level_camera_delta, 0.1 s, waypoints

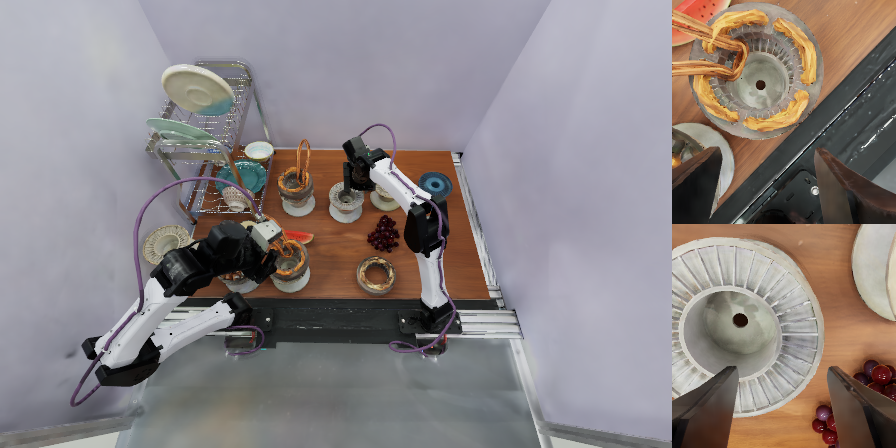R 86 820 624, -3 88 47, 100 1 4, 56. L -182 707 296, 51 71 50, 70 1 -72, 56. Camera 961, 1 86 50, 100 -1 0

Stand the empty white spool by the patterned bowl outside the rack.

R508510508498503498501 L500500500500500500501
